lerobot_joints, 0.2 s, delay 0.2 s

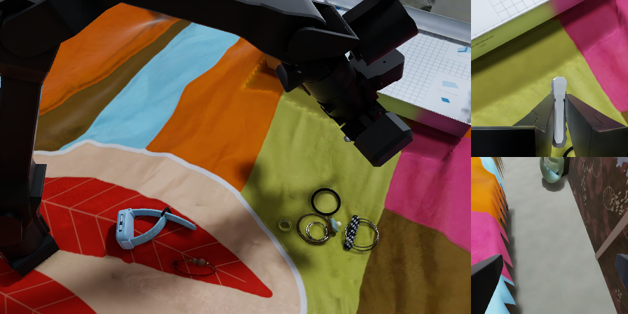R joints 0 71 75 -44 -1 -1, 357 -470 293, 76 2 -65, 3 -100 0, 86. L joints -38 114 91 -32 -12 -11, 427 188 138, 58 -19 -79, -38 -92 -6, 7. Camera -42 31 549, 52 45 -72, 66 -75 0
{"right_j1.pos": 0.1, "right_j2.pos": 71.0, "right_j3.pos": 74.9, "right_j4.pos": -44.3, "right_j5.pos": -1.2, "right_j6.pos": -0.9, "right_grip.pos": 100, "left_j1.pos": -38.0, "left_j2.pos": 113.8, "left_j3.pos": 91.3, "left_j4.pos": -31.8, "left_j5.pos": -11.9, "left_j6.pos": -10.6, "left_grip.pos": 8}

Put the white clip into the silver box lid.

{"right_j1.pos": 0.1, "right_j2.pos": 71.0, "right_j3.pos": 74.9, "right_j4.pos": -44.3, "right_j5.pos": -1.2, "right_j6.pos": -0.9, "right_grip.pos": 100, "left_j1.pos": -30.4, "left_j2.pos": 120.3, "left_j3.pos": 112.7, "left_j4.pos": -35.3, "left_j5.pos": -2.0, "left_j6.pos": -1.8, "left_grip.pos": 4}
